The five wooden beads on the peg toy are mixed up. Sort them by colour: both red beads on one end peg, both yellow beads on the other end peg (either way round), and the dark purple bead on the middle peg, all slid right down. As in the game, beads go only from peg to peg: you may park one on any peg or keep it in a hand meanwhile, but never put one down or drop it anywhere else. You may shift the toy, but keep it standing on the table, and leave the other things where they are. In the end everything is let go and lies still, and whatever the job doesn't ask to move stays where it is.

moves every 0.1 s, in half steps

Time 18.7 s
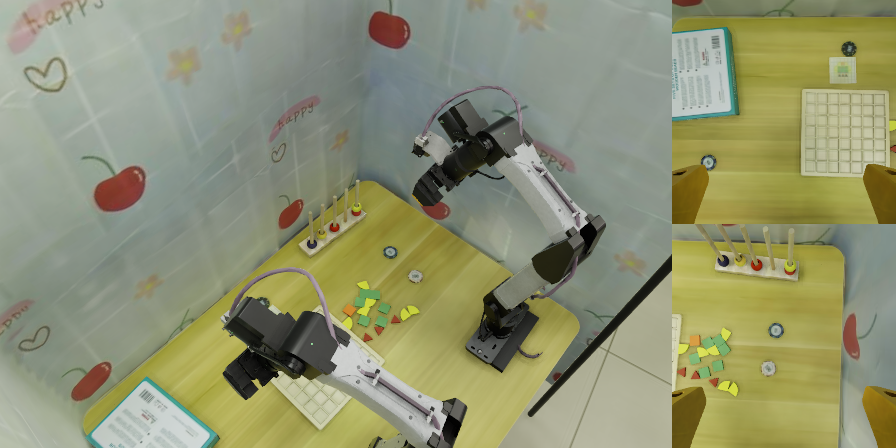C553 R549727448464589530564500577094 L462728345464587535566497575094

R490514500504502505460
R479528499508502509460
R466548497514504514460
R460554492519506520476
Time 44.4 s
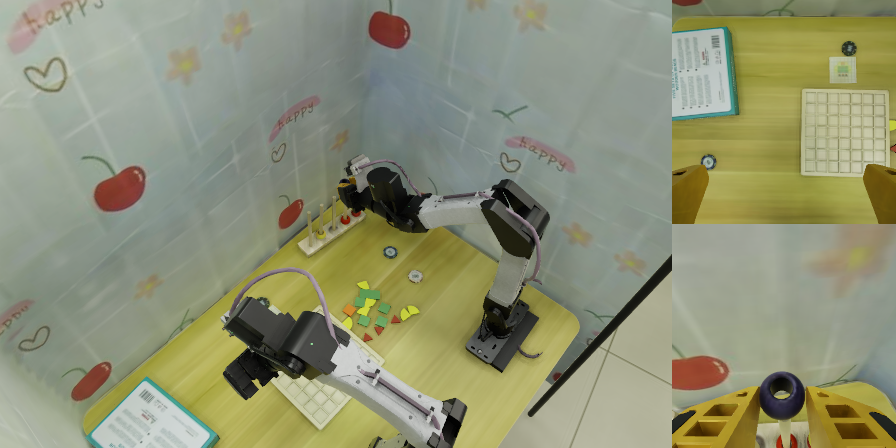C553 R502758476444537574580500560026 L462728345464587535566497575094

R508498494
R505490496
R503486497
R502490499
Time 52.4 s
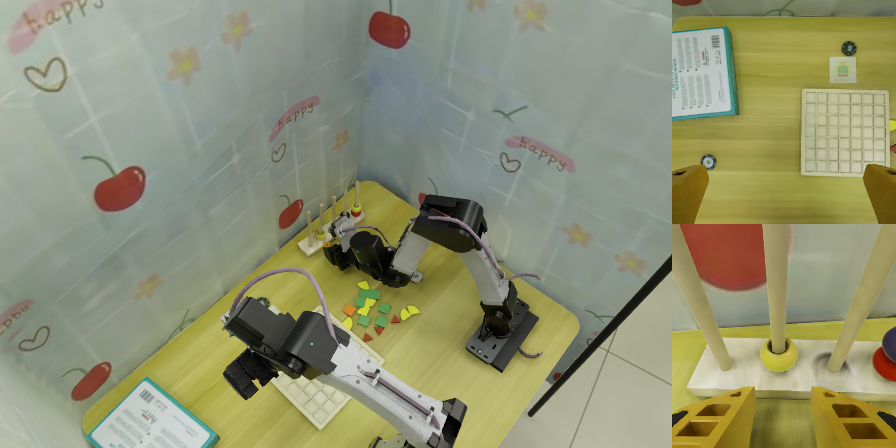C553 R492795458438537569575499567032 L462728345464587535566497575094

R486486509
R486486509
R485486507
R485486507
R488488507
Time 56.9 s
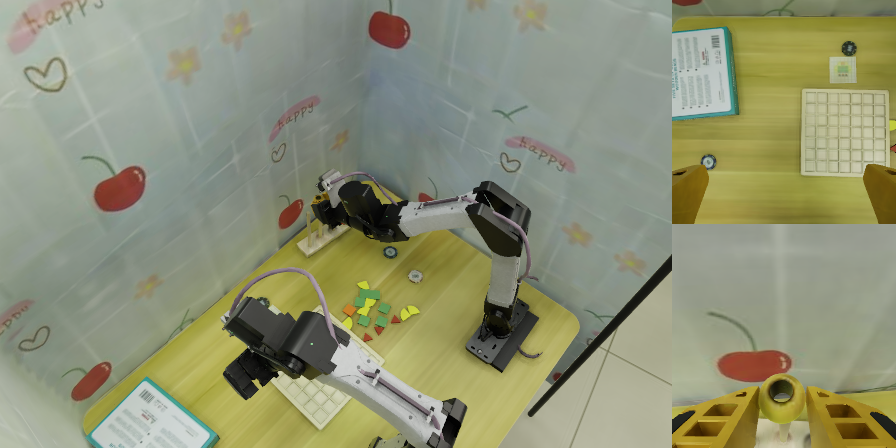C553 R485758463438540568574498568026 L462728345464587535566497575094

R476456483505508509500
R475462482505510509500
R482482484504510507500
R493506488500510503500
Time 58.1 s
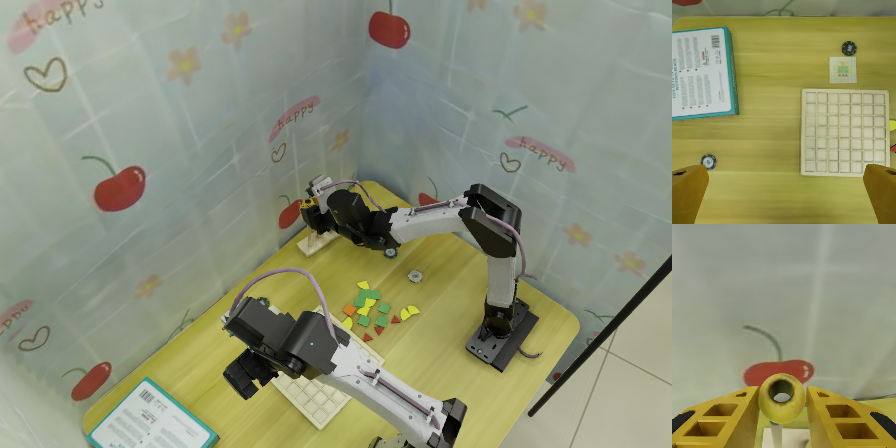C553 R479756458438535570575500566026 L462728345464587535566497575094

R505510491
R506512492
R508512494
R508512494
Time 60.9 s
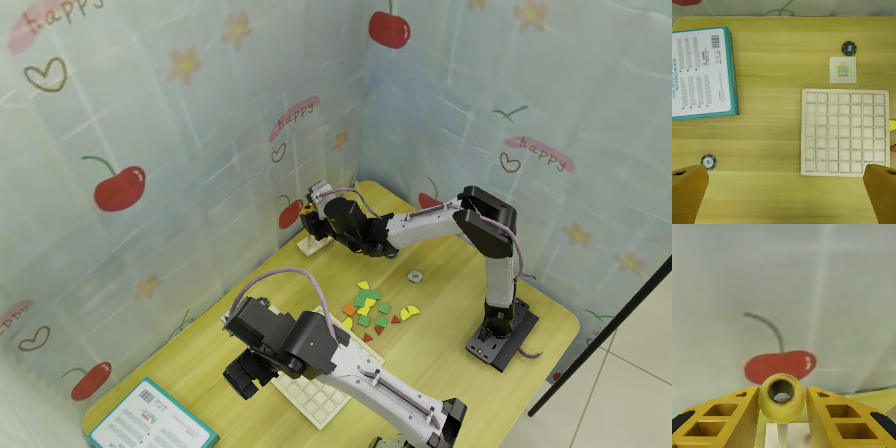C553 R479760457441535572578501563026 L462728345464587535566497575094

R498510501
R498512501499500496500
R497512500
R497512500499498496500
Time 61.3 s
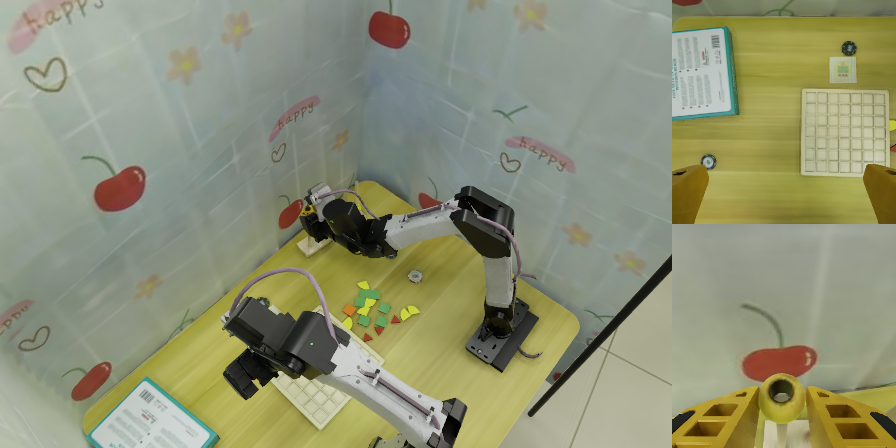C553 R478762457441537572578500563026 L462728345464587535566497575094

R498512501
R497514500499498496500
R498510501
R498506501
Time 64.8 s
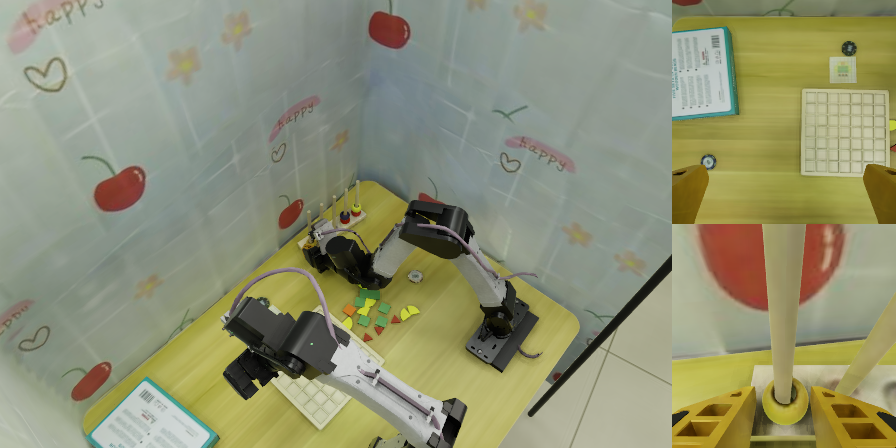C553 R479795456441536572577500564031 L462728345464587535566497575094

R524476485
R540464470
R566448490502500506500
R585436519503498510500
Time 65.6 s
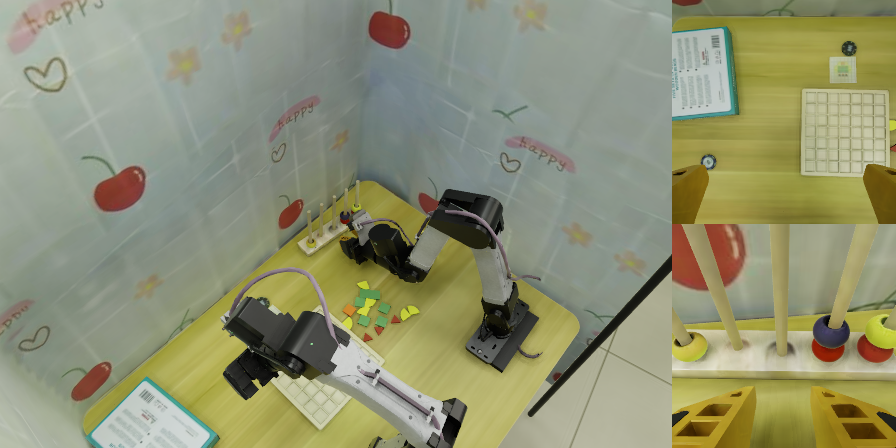C553 R505793462440539570575499566031 L462728345464587535566497575094

R573464567504474505500
R566462568505472506500
R544468560505472506500
R526472551505470506500
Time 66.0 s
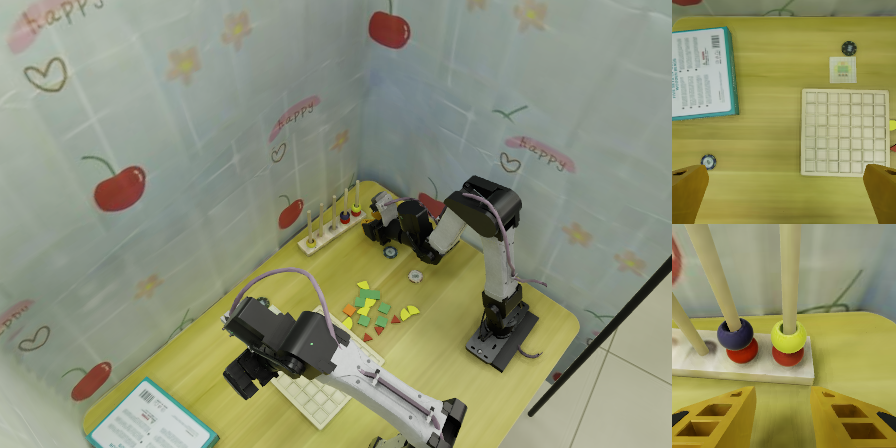C553 R518792475435539565570500571031 L462728345464587535566497575094

R493474532505474506500
R471476524507480505500
R464480519507488505500
R472486520503494503500
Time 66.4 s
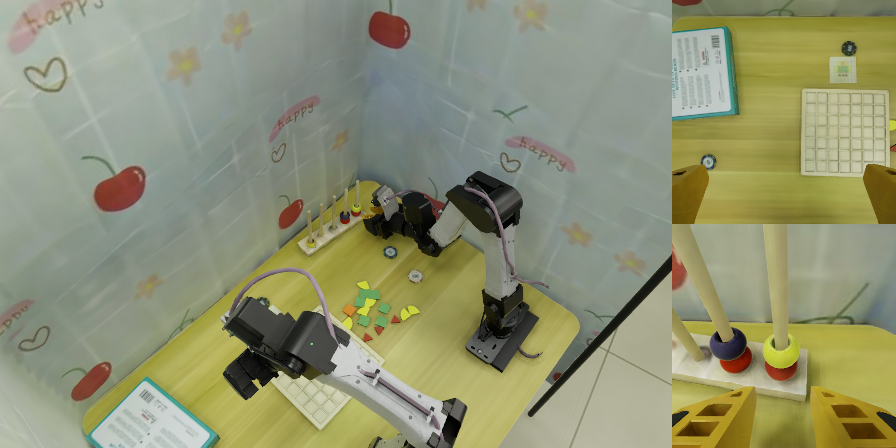C553 R517791478429538559564500577031 L462728345464587535566497575094

R481486518
R484480515
R487480513
R489482512
R489482512
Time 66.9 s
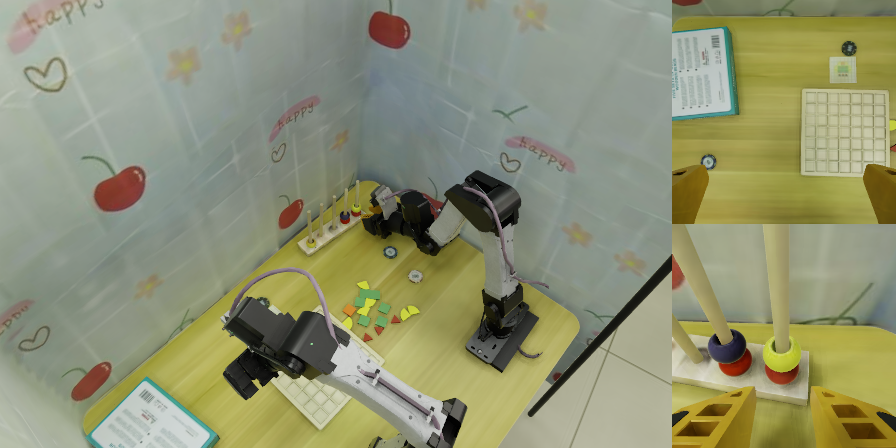C553 R516791479429538559564501577031 L462728345464587535566497575094

R489482512
R490484510
R495490507
R498494504
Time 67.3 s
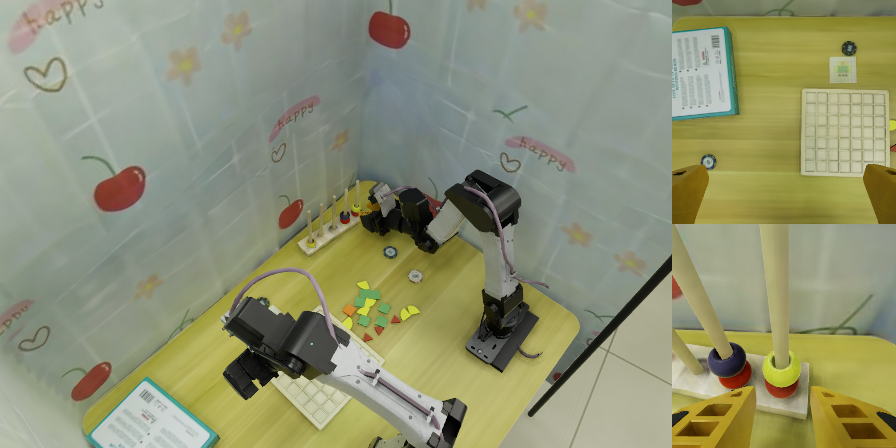C553 R515790480428537559563500577031 L462728345464587535566497575094

R500496503
R501496502
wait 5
R494500505
R486504509501498502500
R480508516
R475518517
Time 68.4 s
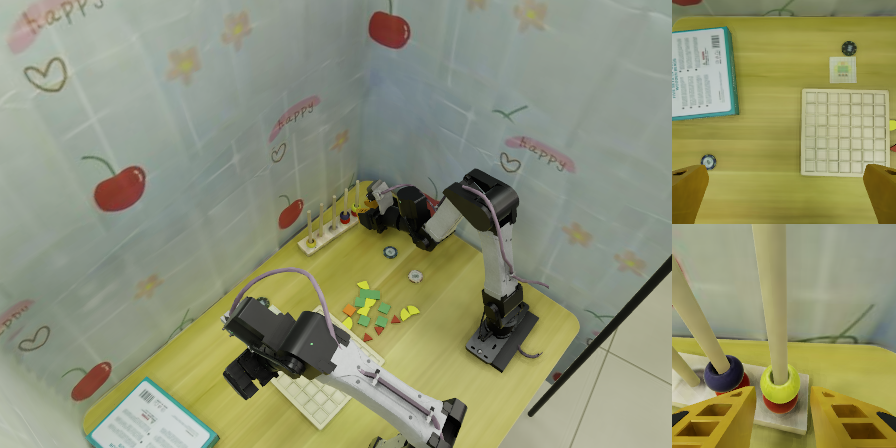C553 R513789482427535559563500578031 L462728345464587535566497575094

R477518513
R482516510
R487514503
R490516500
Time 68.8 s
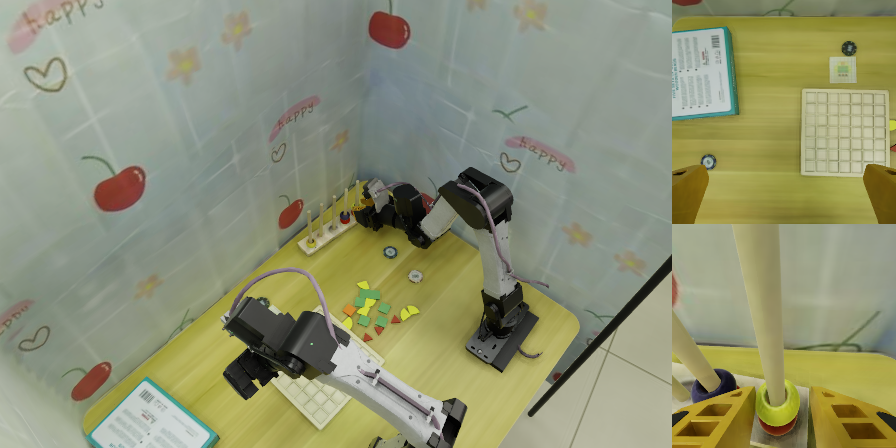C553 R511790484427535559563500578031 L462728345464587535566497575094

R492514499
R493514498
R496516498
R497516497
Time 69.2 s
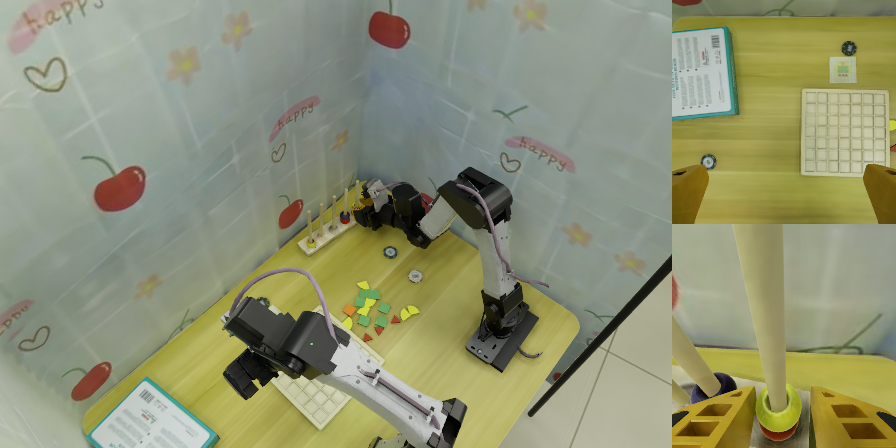C553 R510790484427534559563500578031 L462728345464587535566497575094

R497516497
R497512497
R499506498
hold
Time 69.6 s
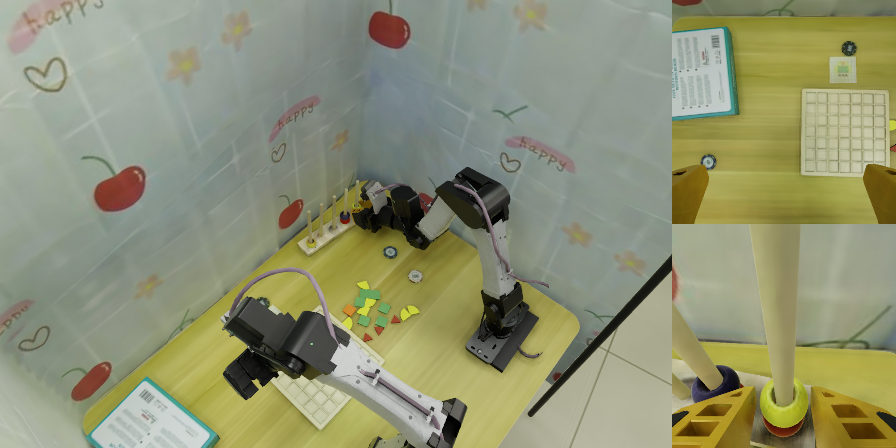C553 R509791484427536558562500578031 L462728345464587535566497575094

hold
hold
R501500502500500500495
R501500502500500500495
R501500502500500500490
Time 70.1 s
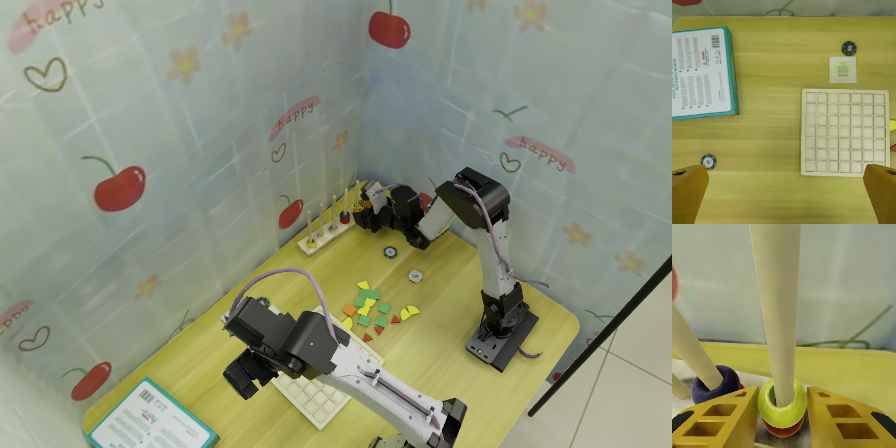C553 R509792484427536558562500578027 L462728345464587535566497575094

R501500502500500500490
R501500502500500500490
R501500502500500500495
R501500502500500500495
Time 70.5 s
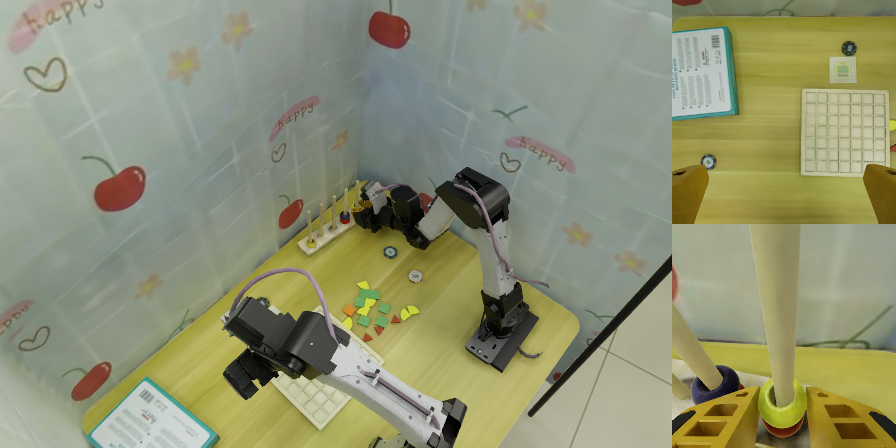C553 R509792484427536558562500578026 L462728345464587535566497575094

R501486504500502500495
R501470507500502500505
R501444507
R503418503
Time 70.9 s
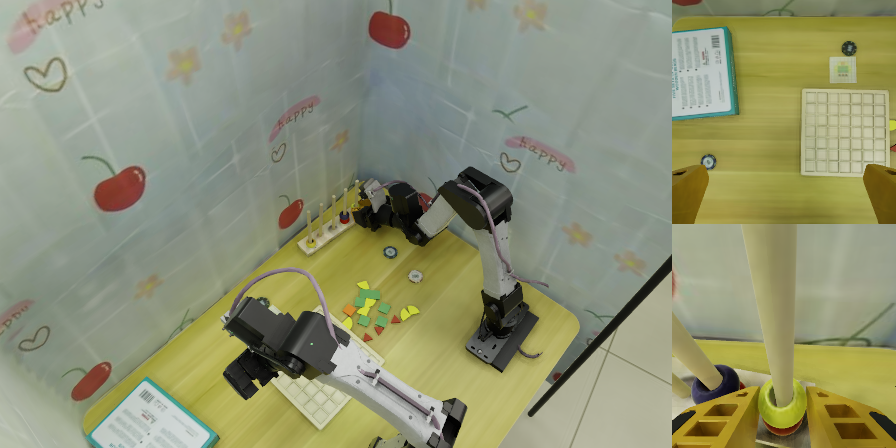C553 R509791483428541556562502578026 L462728345464587535566497575094

R501384504507502505500
R498358507510502510500
R498346510513502510500
R498348507513502510500
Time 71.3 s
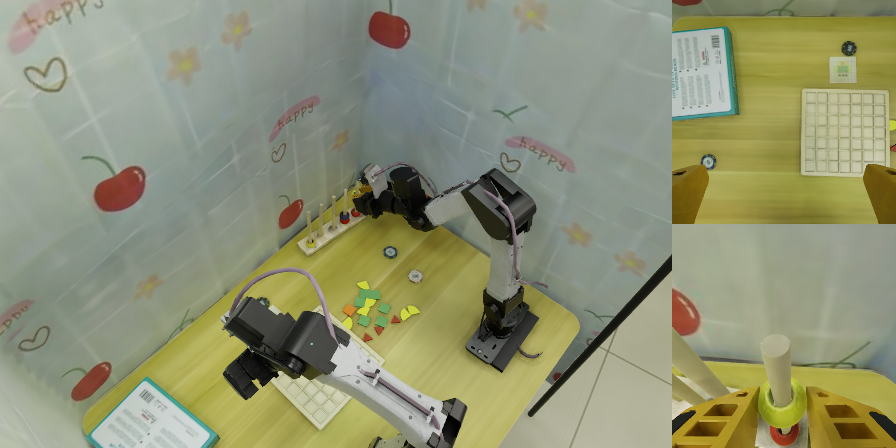C553 R509775484428541556562502578026 L462728345464587535566497575094

R501364504510502510500
R501374504510502510500
R503394503509502508500
R503406503509502508500
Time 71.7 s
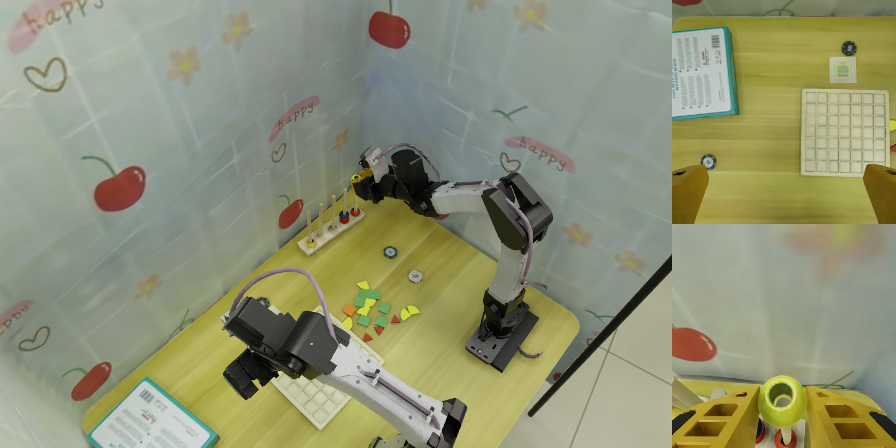C553 R509762484428540556562501579026 L462728345464587535566497575094

R496424493508506506500
R488436482508510506500
R469446468508512506500
R456452461506516508500
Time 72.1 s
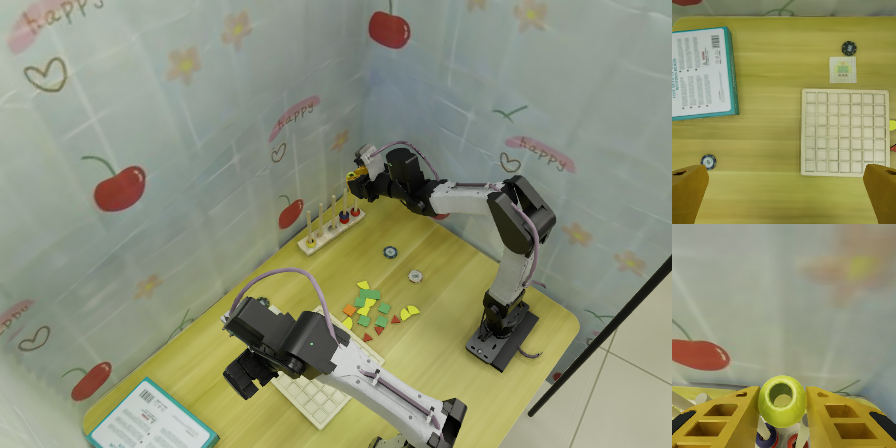C553 R504757480429539558563500578026 L462728345464587535566497575094

R443456456505518506500
R435460452505522506500
R431470453504524507500
R431488453501526504500
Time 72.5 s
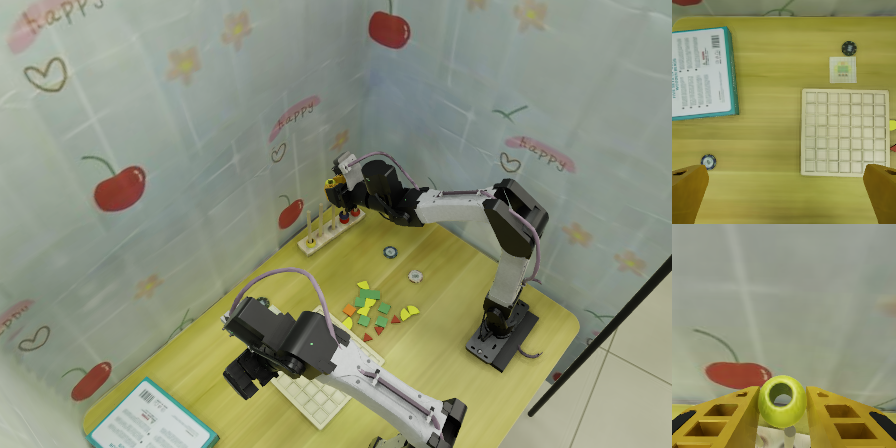C553 R490752469430536561566500575026 L462728345464587535566497575094

R443504462498528501500
R452504467500528503500
R471498480501528504500
R483498485503526503500
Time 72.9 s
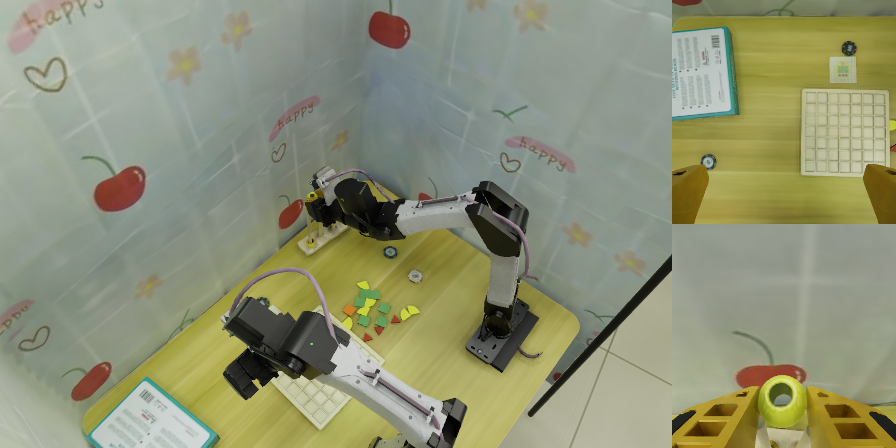C553 R480754461435537567572500570026 L462728345464587535566497575094

R495502494503522503500
R499506496503516503500
R500506497501510504500
R499504496501508504500
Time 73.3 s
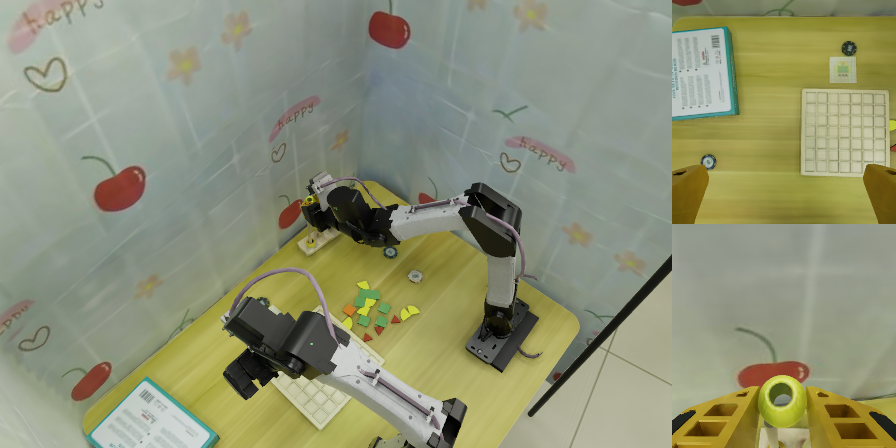C553 R479756460439536571576500565026 L462728345464587535566497575094

R499506493500506503500
R501510492
R502508493
R503506495
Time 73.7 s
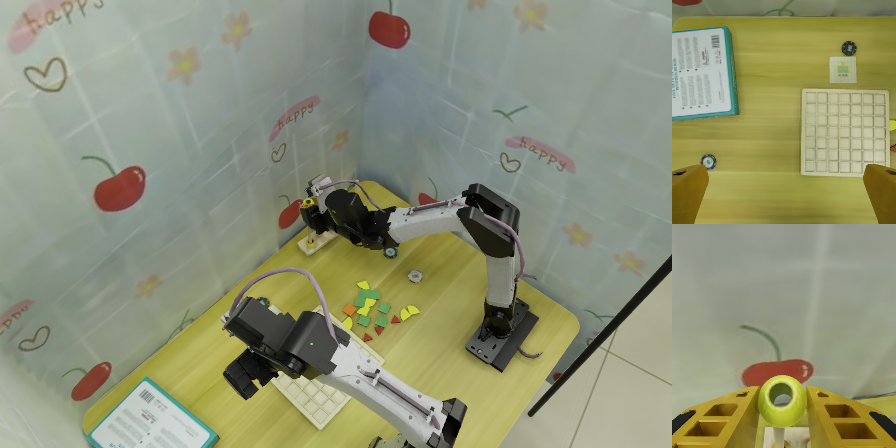C553 R479757459440536571576501565026 L462728345464587535566497575094

R503506495
R505506496
R504506499
R504506499
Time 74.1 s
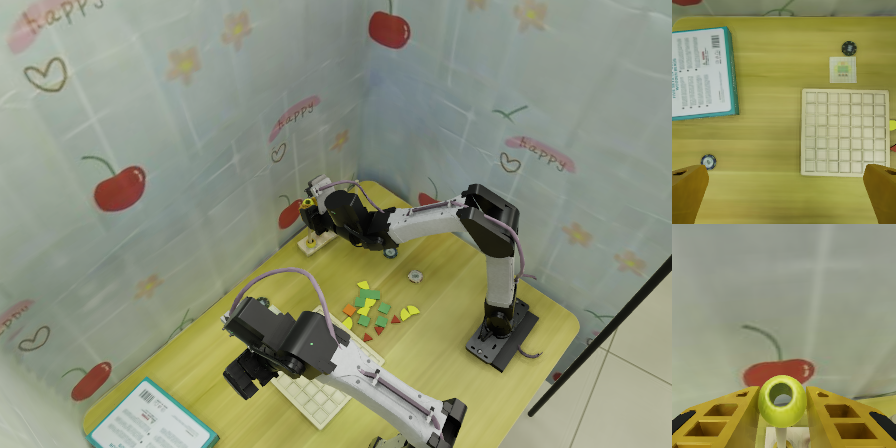C553 R478757459440536571576501564026 L462728345464587535566497575094

R504506499
R504506499
R504506499
R504508499
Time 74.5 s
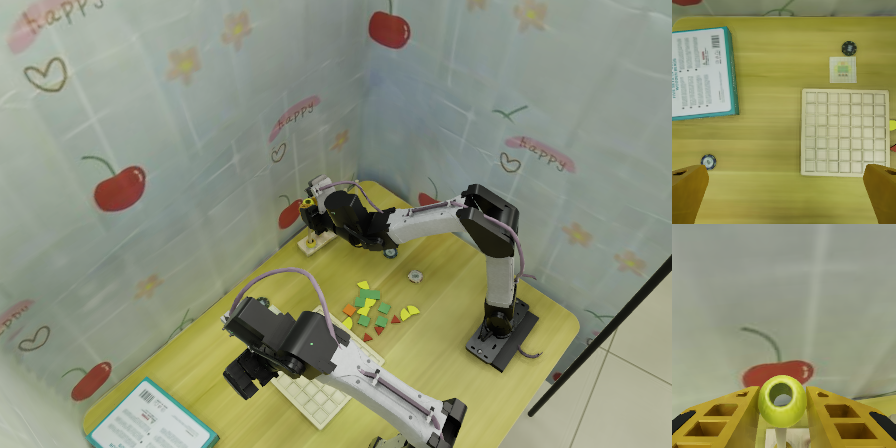C553 R478756459440535572577501563026 L462728345464587535566497575094

R504508499
R503508497
R503508497
R502504499
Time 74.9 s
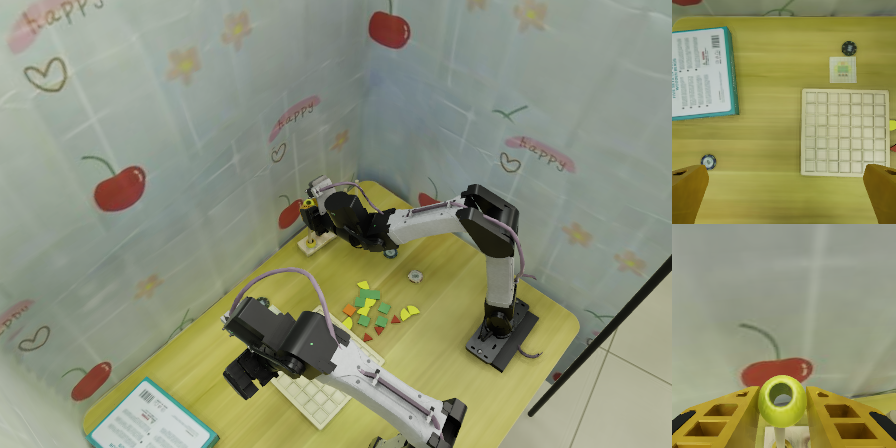C553 R479757459441536572577501563026 L462728345464587535566497575094

hold
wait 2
R499504498
R497508497502498499500
R497512497
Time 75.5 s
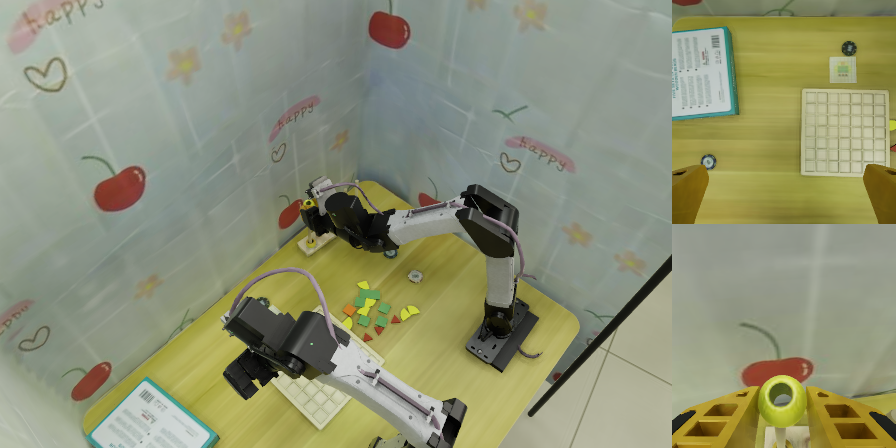C553 R479758458440535572577501563026 L462728345464587535566497575094

R497516497
R497516497
R497512497
R499508498
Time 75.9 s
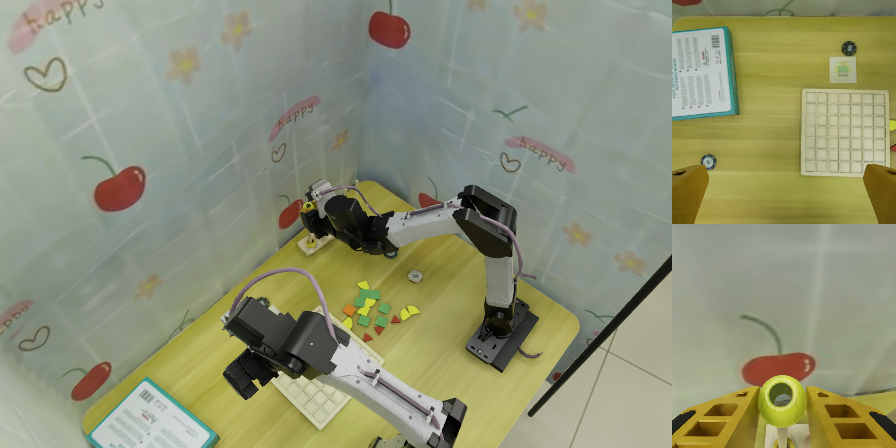C553 R479760458440536572577501564026 L462728345464587535566497575094

R499504498
hold
hold
R498506501
R498508501
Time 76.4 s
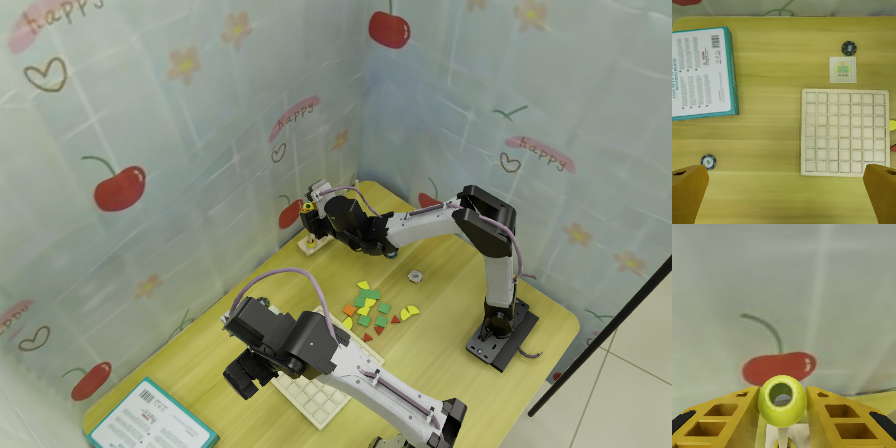C553 R478760458440536572577501564026 L462728345464587535566497575094

R498512501
R500514500499500496500
R500514500
R500516500499500496500
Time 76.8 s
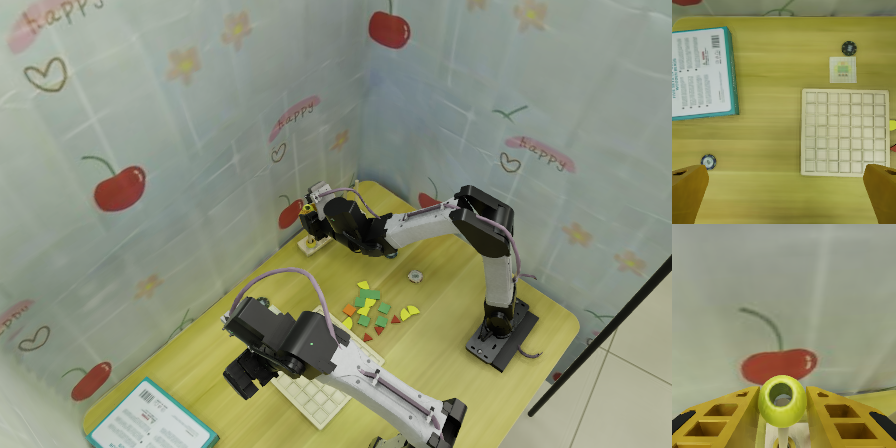C553 R478762458440536572577501564026 L462728345464587535566497575094

R500518500499500493500
R500520500499500493500
R500514500
R500508500
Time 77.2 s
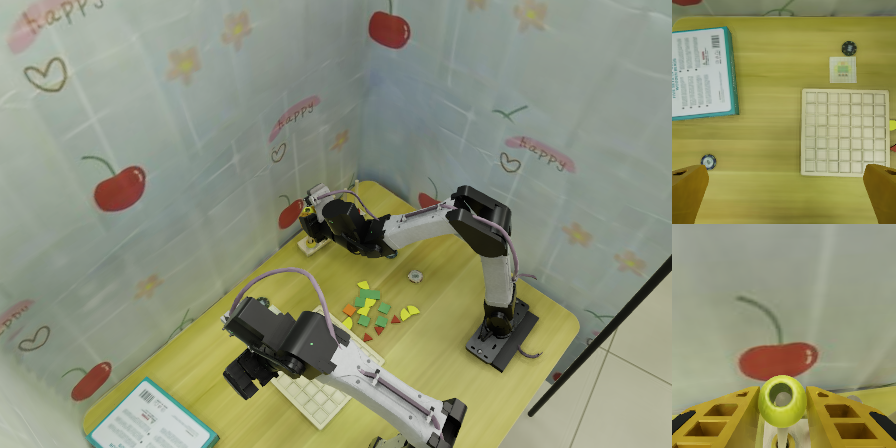C553 R478764458441538572577499564026 L462728345464587535566497575094

R500504500
hold
hold
hold
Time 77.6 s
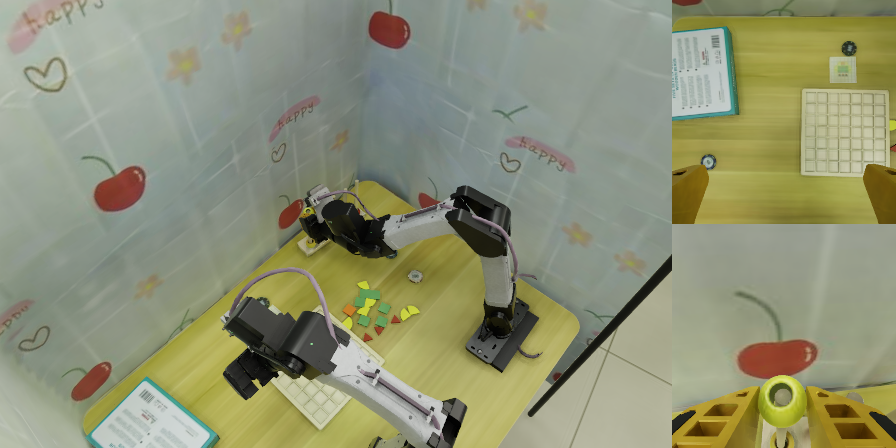C553 R478765458442538572577499564026 L462728345464587535566497575094

hold
hold
hold
R501512502501500504500
R504528502502500509500
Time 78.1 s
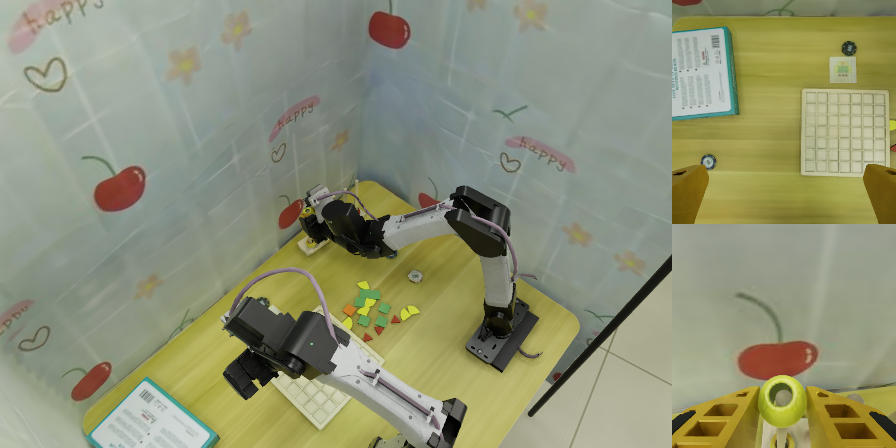C553 R478765458441536572577500564026 L462728345464587535566497575094

R506558501502500506500
R509586498
R507598496
R507596496
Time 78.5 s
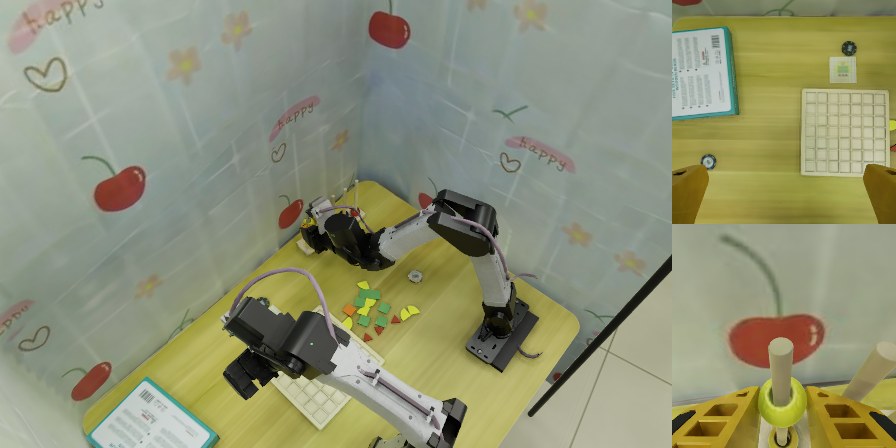C553 R478777458440534572577501564026 L462728345464587535566497575094

R507580496
R507570496
R507550496
R506538498
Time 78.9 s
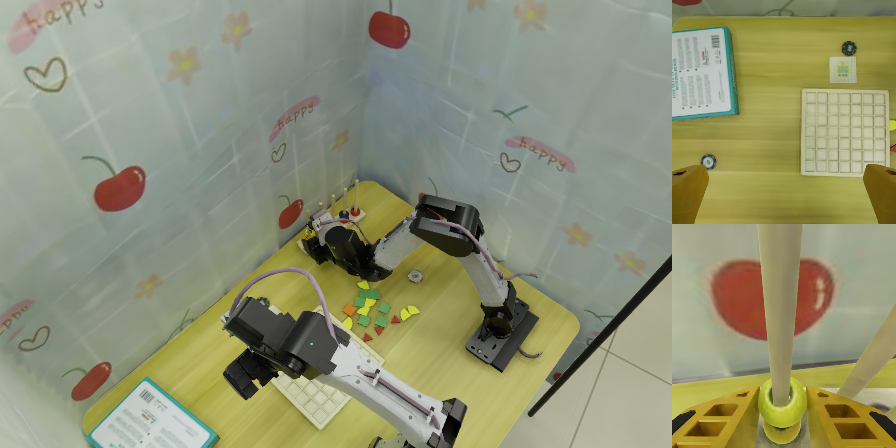C553 R478788458440535572577500564026 L462728345464587535566497575094

R504526499
R502518499
R503512497498500501514
R502504499498500501506
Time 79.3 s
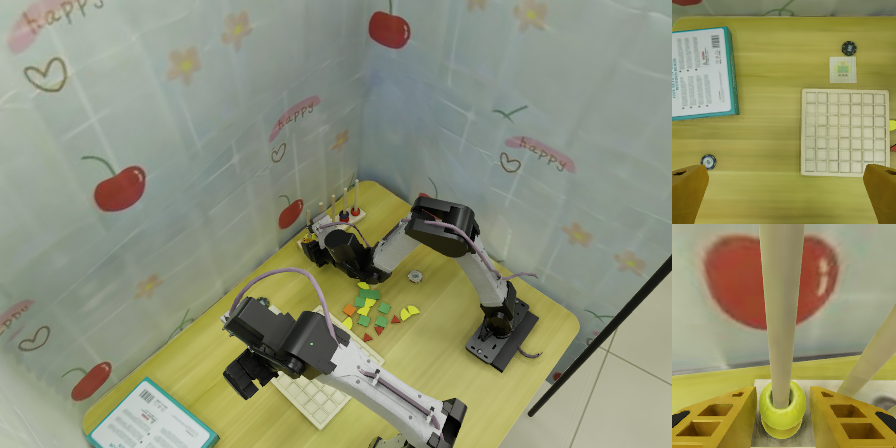C553 R478790458441536572577499564033 L462728345464587535566497575094

R503500500
hold
hold
hold
hold
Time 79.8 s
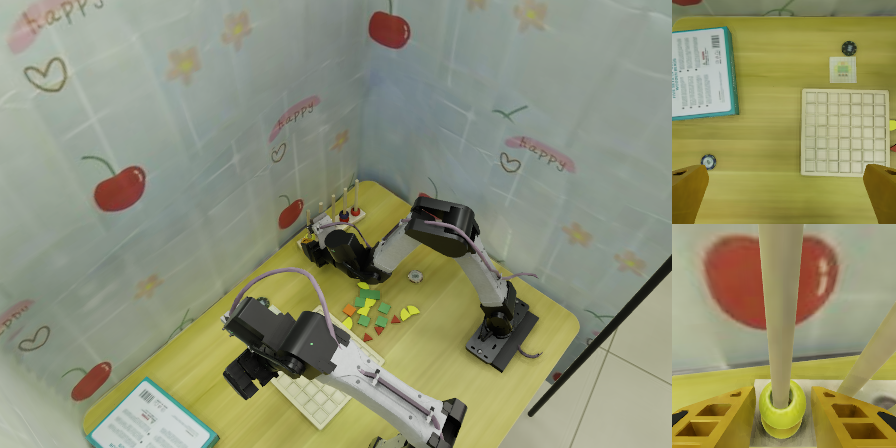C553 R478791458441536572577500564032 L462728345464587535566497575094

hold
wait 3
R500490500500502500500
R502482499500506500500
R515472483
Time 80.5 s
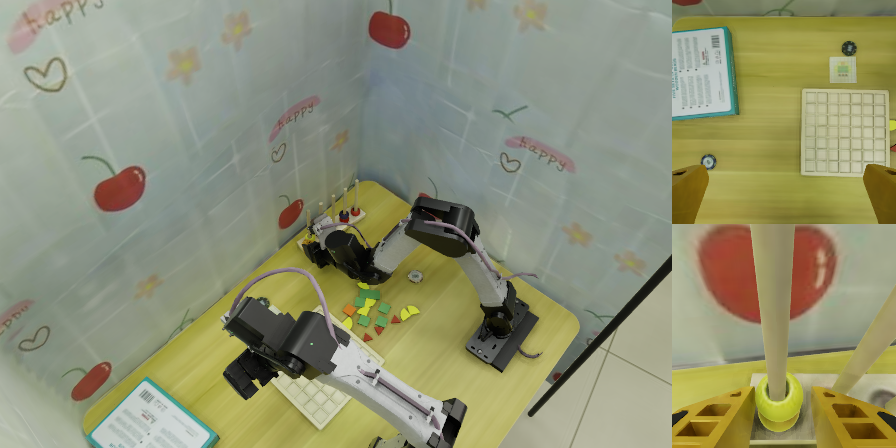C553 R479792457442538572577499563032 L462728345464587535566497575094

R527458467501504504500
R558452476502502506500
R581450498504504507500
R592460528504504507500
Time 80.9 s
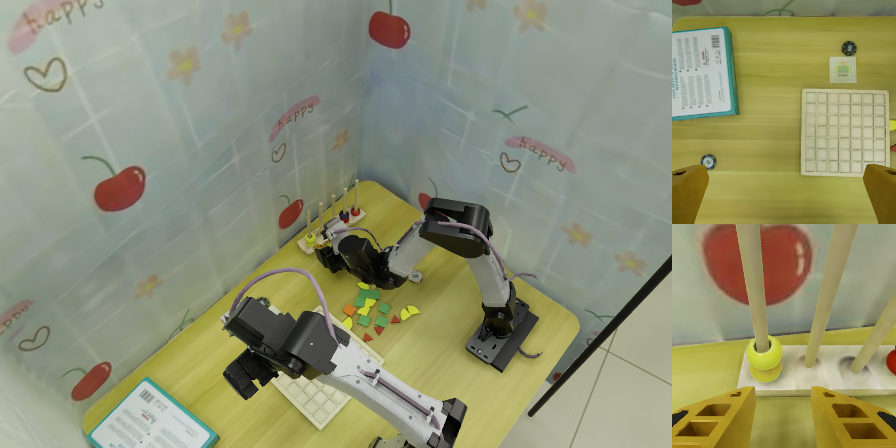C553 R490789453442538572578500563032 L462728345464587535566497575094

R595472549504502505500
R587482563
R579486565503494500500
R551488559504492502500
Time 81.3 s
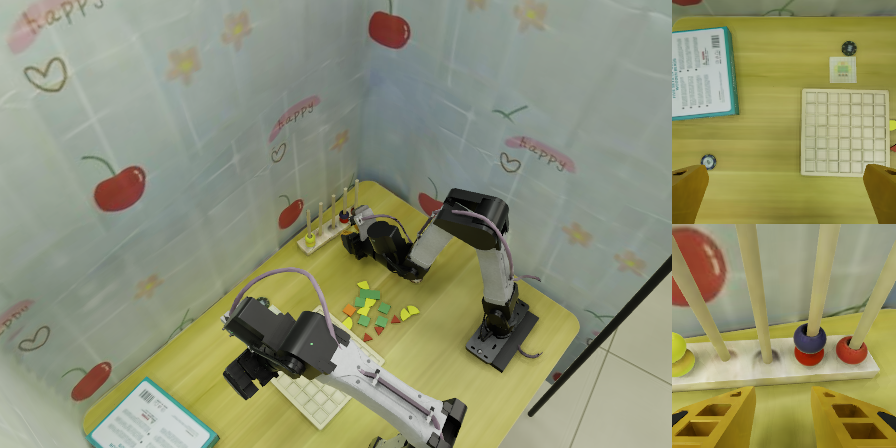C553 R507789465446537575581501558032 L462728345464587535566497575094

R527488553504490502500
R496490537504488502500
R482498525503488497500
R473500517503490497500
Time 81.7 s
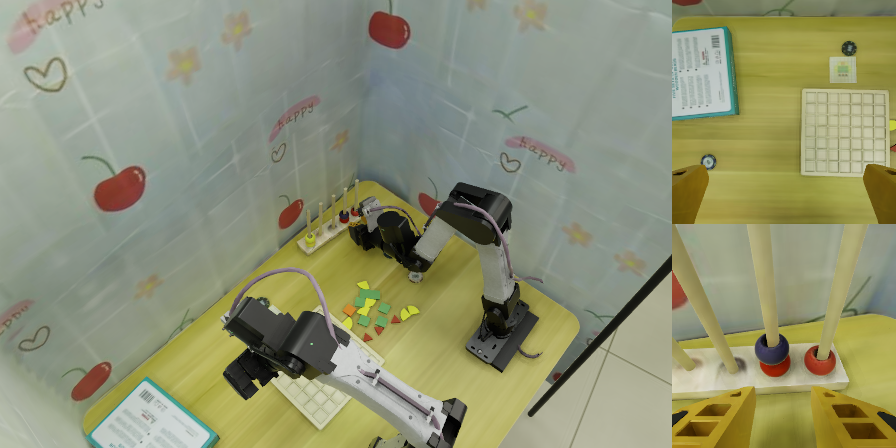C553 R509790470444537574580501560032 L462728345464587535566497575094

R471492521503492500500
R477488519504494502500
R483488517
R486490511
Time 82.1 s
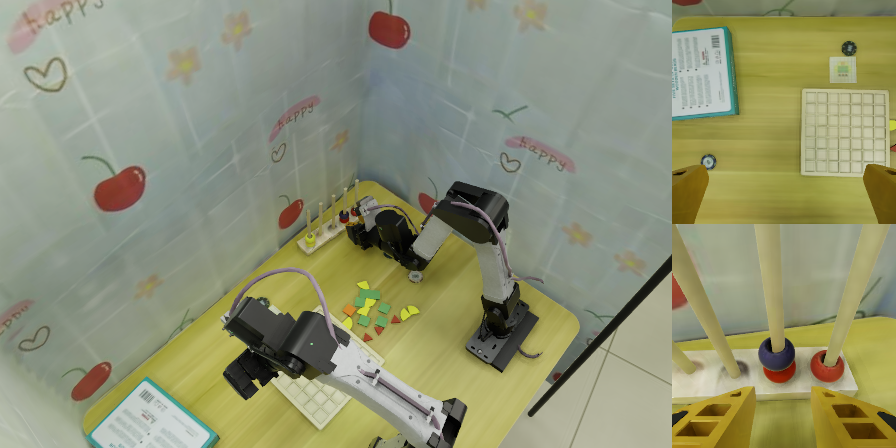C553 R508791471443537573579501561032 L462728345464587535566497575094

R486486511
R486486511
R489488512
R494496505
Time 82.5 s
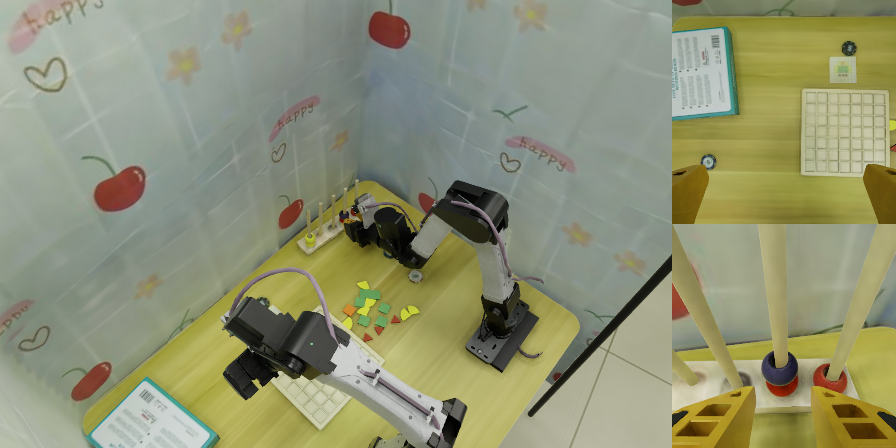C553 R506789472442535573578501562032 L462728345464587535566497575094

hold
hold
hold
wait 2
R494502505
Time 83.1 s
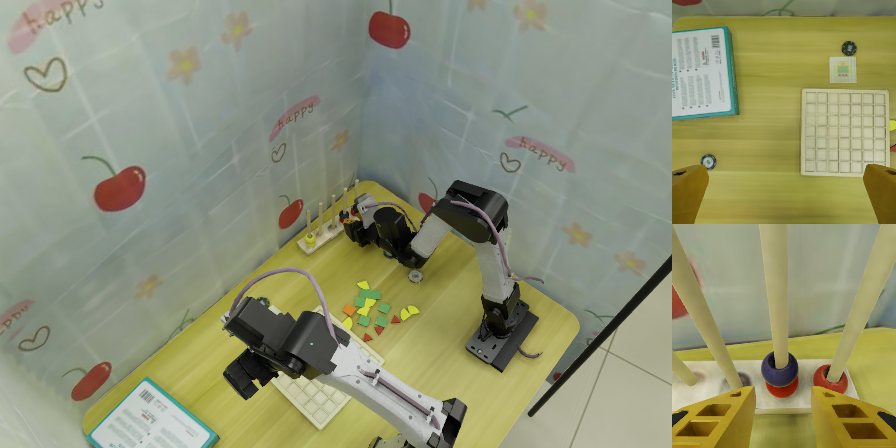C553 R506789473442536573578500562032 L462728345464587535566497575094

R488506510
R483510517
R481510521
R485508520
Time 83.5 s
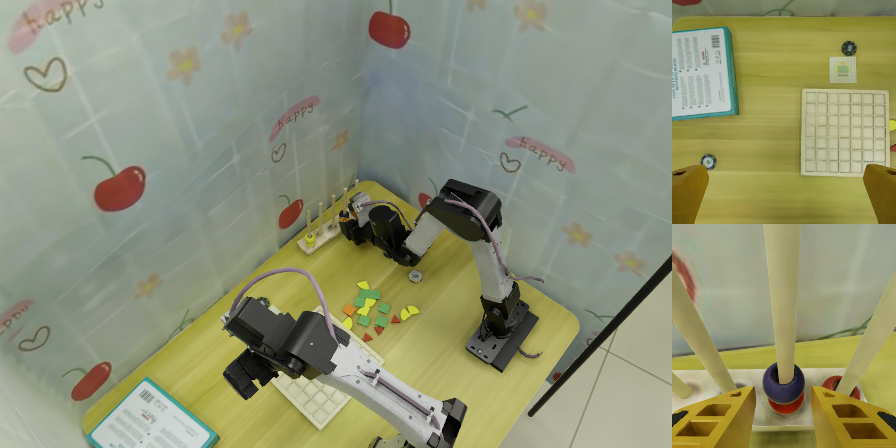C553 R503791475442536573578500562032 L462728345464587535566497575094

R490504516
R493502511
R495502507
R498502504
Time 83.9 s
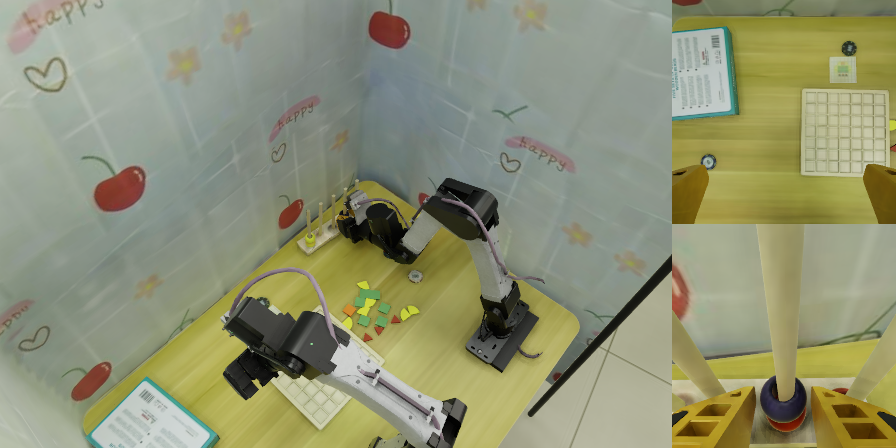C553 R502791477442536573578500562032 L462728345464587535566497575094

hold
hold
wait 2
R501500502500498500495
R500500500500498500495
